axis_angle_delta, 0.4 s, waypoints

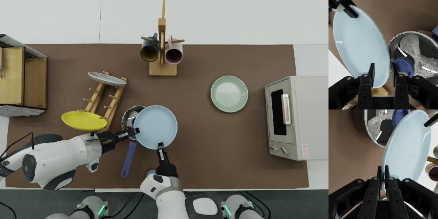R 377 9 204, 63 14 -77, 74 22 64, 7. L 437 120 213, 23 -61 -76, -24 72 -65, 31. Camera 453 -2 879, 11 0 -99, -1 -100 0

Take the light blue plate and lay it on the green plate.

right position: 0.2 0.5 0.5; rotation: 0.96 -0.01 0.27 0.9; gripper: 0.0
left position: -0.4 -0.3 0.0; rotation: -0.26 0.90 0.34 0.9; gripper: 3.2
